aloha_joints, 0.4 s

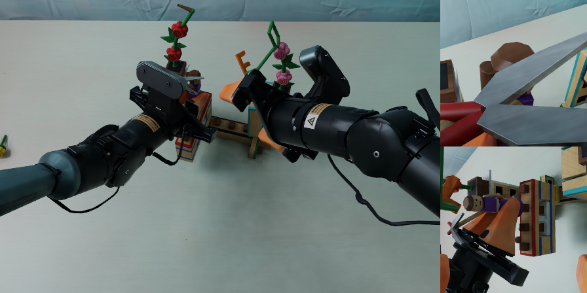R joints 32 74 -53 22 25 47, 299 -65 242, 56 53 -63, -23 -63 -74, 97. L joints -38 100 -48 -3 -25 -1, 391 22 159, 77 -51 -39, -55 -84 1, 24. Camera -11 -3 706, 48 -3 -88, -2 -100 2
[-0.656, 1.748, -0.835, -0.051, -0.429, -0.012, 0.24, 0.552, 1.291, -0.925, 0.382, 0.442, 0.821, 0.98]

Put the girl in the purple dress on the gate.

[-0.663, 1.773, -0.828, -0.083, -0.460, 0.009, 0.00, 0.552, 1.291, -0.925, 0.382, 0.442, 0.821, 0.98]
